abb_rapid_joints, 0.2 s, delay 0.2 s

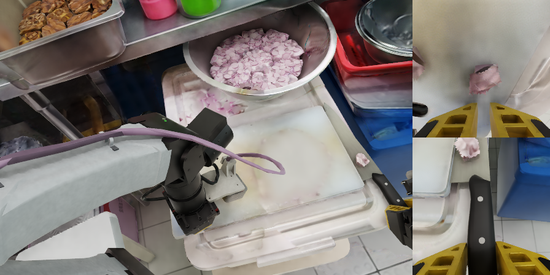R joints 5 90 24 15 -25 -27, 311 -135 14, 54 47 -70, 65 -76 0, 23. L joints -12 76 37 -56 1 24, 159 195 30, -9 1 -100, -58 -81 5, 10. Camera 51 26 561, 43 35 -83, 41 -90 -17
T_ROB_R: MoveAbsJ [4.5,89.6,24.3,15.1,-25.0,-27.2], vmax, fine, tool0;
T_ROB_R: g_MoveTo 23.3;
T_ROB_L: MoveAbsJ [-11.6,76.0,36.8,-55.9,0.6,24.3], vmax, fine, tool0;
T_ROB_L: g_MoveTo 9.6;

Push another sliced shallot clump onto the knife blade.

T_ROB_R: g_MoveTo 0.0;
T_ROB_L: MoveAbsJ [-16.1,87.1,44.9,-55.5,0.9,19.4], vmax, fine, tool0;
T_ROB_L: g_MoveTo 10.1;
